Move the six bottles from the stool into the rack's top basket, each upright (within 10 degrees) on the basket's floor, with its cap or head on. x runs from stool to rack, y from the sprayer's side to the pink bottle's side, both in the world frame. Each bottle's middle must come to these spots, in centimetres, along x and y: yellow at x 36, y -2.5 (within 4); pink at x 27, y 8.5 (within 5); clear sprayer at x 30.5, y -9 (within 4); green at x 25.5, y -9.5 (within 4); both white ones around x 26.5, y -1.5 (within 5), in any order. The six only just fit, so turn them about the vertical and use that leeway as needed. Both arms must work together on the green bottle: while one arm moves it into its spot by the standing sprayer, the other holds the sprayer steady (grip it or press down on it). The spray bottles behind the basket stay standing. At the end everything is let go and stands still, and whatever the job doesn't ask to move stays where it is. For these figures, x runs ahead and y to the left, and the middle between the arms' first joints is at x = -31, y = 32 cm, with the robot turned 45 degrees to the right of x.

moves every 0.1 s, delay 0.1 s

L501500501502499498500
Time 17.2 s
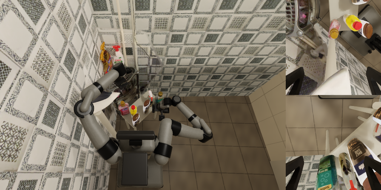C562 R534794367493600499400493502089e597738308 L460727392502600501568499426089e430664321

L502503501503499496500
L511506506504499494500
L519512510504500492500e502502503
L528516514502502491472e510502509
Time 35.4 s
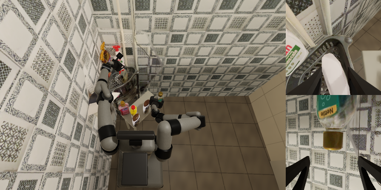C562 R535789402536539585408499539071e586723325 L457756462551569551571500429036e444698351

L497505500
L497505500
L497505500
L497505500
L498504500
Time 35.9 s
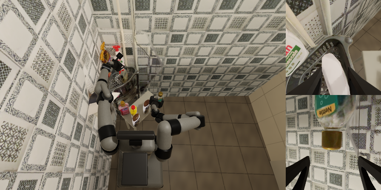C562 R535789402536538585408499539071e585724325 L457756462551569551571501429036e444698351

L499504499
L499504499
L499503499
L500503499
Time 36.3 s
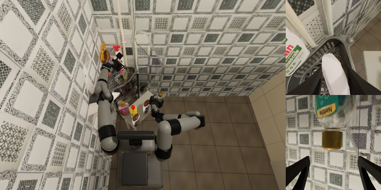C562 R535789402536538585408499539071e585724326 L457756462550569552571501430036e444698351

L500503499
L500503499
L500503499
R502503504 L500503499499500500514
R505505509 L500502499499500500508
R506506512 L499502499499500500508
R505507512 L499498499501497499500
R504508511 L499493500504493498500
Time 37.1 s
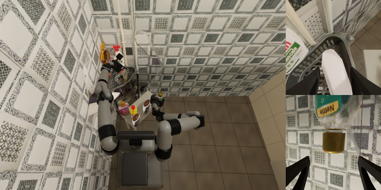C562 R537791406537537586408500539071e585725326 L456758461550570551572500430043e443698351

R504507511 L498495498504492497500
R503505508e497498504 L496491500504494498500
R503506509e496498505 L496490501504493498500
R503505511 L498491500505491498500
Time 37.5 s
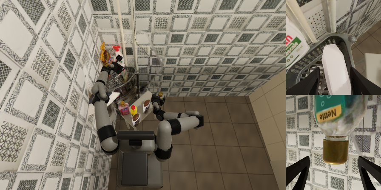C562 R539793410537537585408500540071e584726327 L456759460546567558578501437043e438695349

R503504511 L500493499505492497500
R503504510 L498493498505490497500
R502505509 L495492498506488496500
R501505507 L497492497507487496500
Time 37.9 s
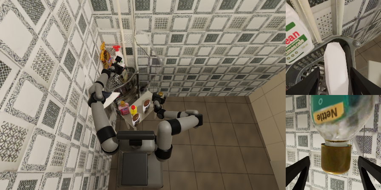C562 R541794414536537586408499539071e583726329 L455759459540562568586501449043e433693346

R500504505 L496492498507487496500
R499503503499499500460 L497493499504492498460
R499502501499499500460 L499493501502498499460
R498502500500499501460 L500492502501500499470
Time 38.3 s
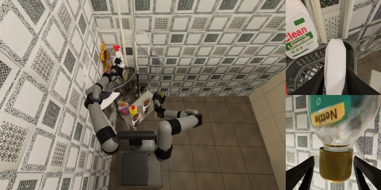C562 R542795416536537586408500539049e583726329 L455759458533556576592500460030e429692344

R499502500500499501461 L500492502501500499470
R499502500499499500461 L499492502502499500470
R499502499499499500461 L499492503
R499500499 L500486504
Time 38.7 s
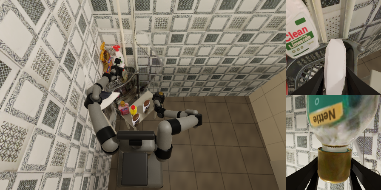C562 R542795416536537586408499539040e583726329 L454759458532556576592501461030e429692344

R499498499 L500482504
R499498500 L501484503
R498494500 L500488509501501499490
R498489499 L499494513
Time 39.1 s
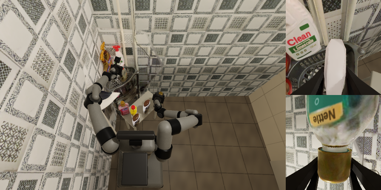C562 R542795416536537586408500539040e583726329 L454755459532556577592501461030e430690344

R498485499 L498495516501502500490
R499486502 L504499509
R499481505 L505501507
R498476505 L503500508
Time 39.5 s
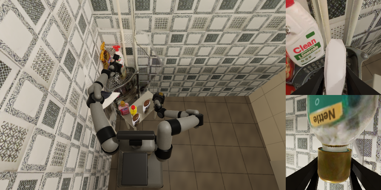C562 R542795414536540584408501539040e584724328 L452753463533555576592501460030e432693346

R498473505503500501490 L501499510500501499490
R498474505503500500490 L502499509
R499477505 L503501508500502500490
R500479505503500500490 L503501508
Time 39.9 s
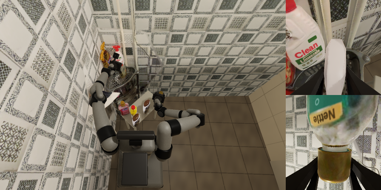C562 R541789414535540585408501538040e585721327 L452753467534555576591500459030e435695348

R499480504 L503500509
R499481504 L503500509
R498481505 L503500508500502499490
R498482505 L503501506
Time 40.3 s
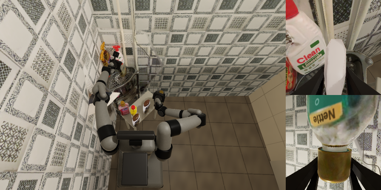C562 R542786414535540585408500538040e585719327 L451753470535555576591501458030e439698350

R498483505 L502501506
R498484505503500500490 L503501504
R498486505 L504503502
R499487504 L504504502
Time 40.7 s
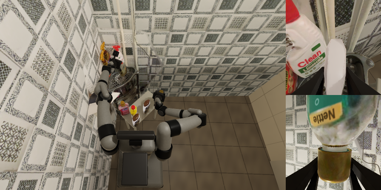C562 R542785414535540585408501538040e585717326 L451753472536555575590500457030e442700352

R499487504 L502504503
R499488504 L502503502
R498490504 L503504501
R499493503 L502505501
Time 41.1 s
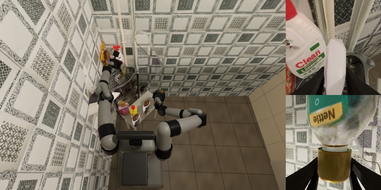C562 R542783415535539585408500538040e585717326 L452755473536555575590500457030e444701353

R499495502 L502504501
R499497502 L502504501
L503502501
L502502501
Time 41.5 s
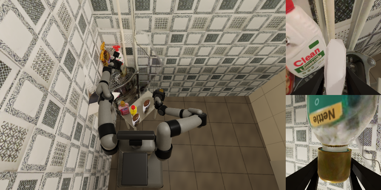C562 R541782415535538585408500538040e585717326 L451757473536556575590500457030e444702353

L502502501
L502503501
L502502501
L502500501
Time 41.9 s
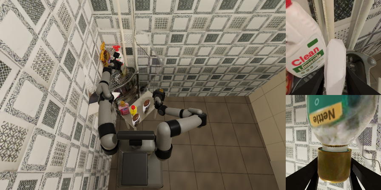C562 R541782416535538585408500538040e585717326 L452758473536556575590500457030e444703353

L502498501
L501498501
L502498501
L501498501
L501498501
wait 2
R498496502500499500490
R494491504500497500490 L500500500
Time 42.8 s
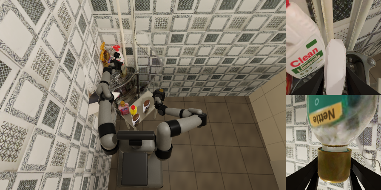C562 R541781416535538585408500538040e585716326 L452758473536555575590500456030e444703353

R491488506500495500490
R488488506500494501490 L500501500
R490491504499496501490
R491493504499496500490 L499502500
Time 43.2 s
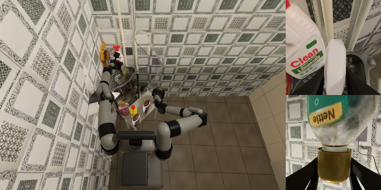C562 R539777418531537587406499534040e585714326 L452758473536555575590500456030e444703353

R489493505499495500490 L499502500
R487492506499495501490 L499502500
R487491506500495501490 L500502500
R486491506500494501490 L500502499
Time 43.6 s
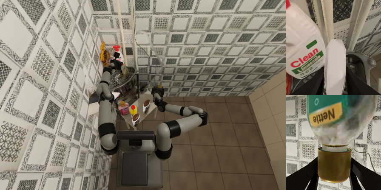C562 R537773421528537589405500530040e585712327 L452758473536555575590500457030e444703353

R485492506499494501490 L499502499
R486492506499495500490 L501502499
R490495503499496500490 L500502500
R490495504499496501490
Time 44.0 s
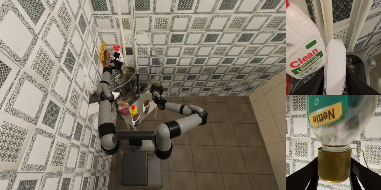C562 R533770424523536590403500524040e584711327 L452758473536555575590500456030e444704353

R489496505499496501490
R487492507500495501490
R486491508500495500490
R488492507499495500490
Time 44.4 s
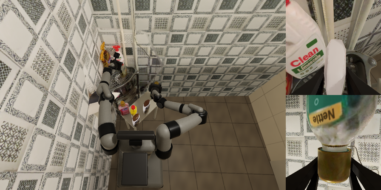C562 R528766426517536592402500519040e584710328 L452759473536555575590500457030e444704353

R489493507499495500490
R488493507499495501490
R488493507500495501490
R488493507500495500490
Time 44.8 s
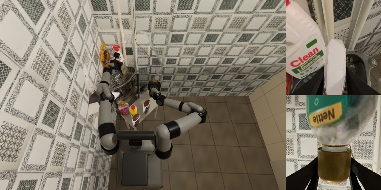C562 R525763429513536592401500514040e583709330 L452759473536555575590500457030e445704353

R488493507499496500490
R488492508499496501490
R487491508500495501490e498503504
R487492507500495500490e498503504
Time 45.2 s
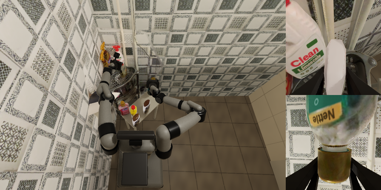C562 R521759432508536593400500509039e581708331 L452759473536555575590500457030e445704353

R488495506499496500490
R487497505498495501490
R487493507499495501490
R488490508500496501490
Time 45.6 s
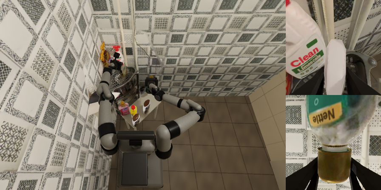C562 R517757435503536593400500503039e581708333 L452759473536555575590500457030e445704353

R488491507500496501490
R487492506499496501490
R488492507499496500490
R488491508500496500490
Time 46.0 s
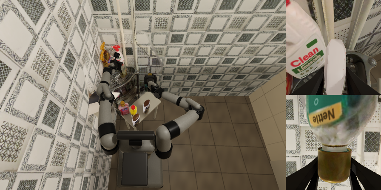C562 R514753439499536593400500499039e579708335 L452759473536555575590500457030e445704353

R487491508500496501490
R487492507499496501490
R487492506499496501490
R488491507499496501490
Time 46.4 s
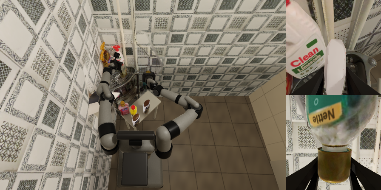C562 R510749441495536593400500495039e577707336 L452759473536555575590500457030e445704353

R488491507499497501490
R488491507500497501490
R487491507500496501490
R487491507499496501490
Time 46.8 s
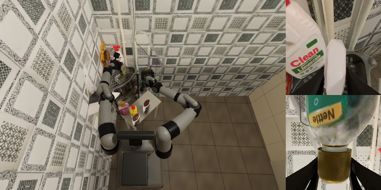C562 R507746445492535593400500491039e575706339 L452759473536555575590500457030e445704353

R488490507499497501490
R487490507499497501490
R486491506499496501490
R487492506499496501490
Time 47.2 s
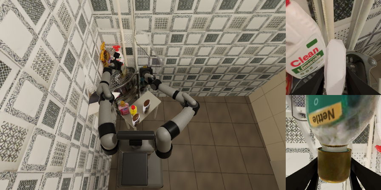C562 R503742448489536593401500488039e572706341 L452759473536555575590500457030e445704353

R488491506500496501490
R488490507500497501490
R487490507499497501490
R486490507499496501490
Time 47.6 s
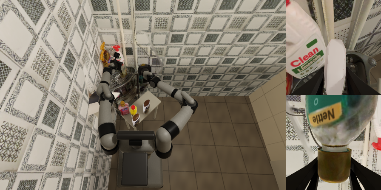C562 R500739451486535592401500485039e569705343 L452759473536555575590500457030e445704353

R486490507500496501490e493503506
R487490506500496501490e493503506
R488492506499496501490
R488495506498496500490
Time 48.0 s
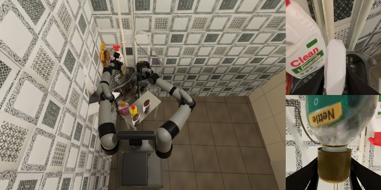C562 R496734454482535592402500481039e566705345 L452759473536555575590500457030e445704353

R487492507499495501490
R486489507500494501490
R486489507500494501490
R487491507500495501490
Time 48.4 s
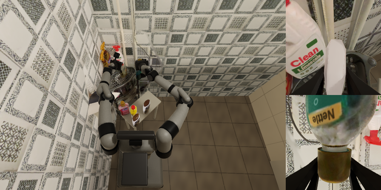C562 R493731458477536591403500476039e563705347 L452759473536555575590500457030e445704353

R486491507500495501490
R485491507500494501490
R488492504500495501490
R488496504499497501490
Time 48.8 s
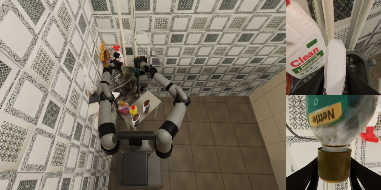C562 R489728461472535589405500470039e558705350 L452759473536555575590500457030e445704353

R487500506
R483500507499497501490
R481499506500496501490
R481499506500497501490
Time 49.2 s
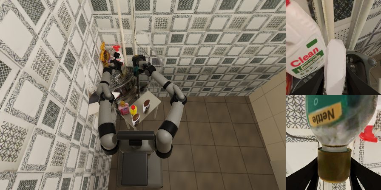C562 R485728464471535589405500468039e554705352 L452759473536555575590500457030e445704353

R482500506
R482500506499497501490
R486499503499497501490
R486500503
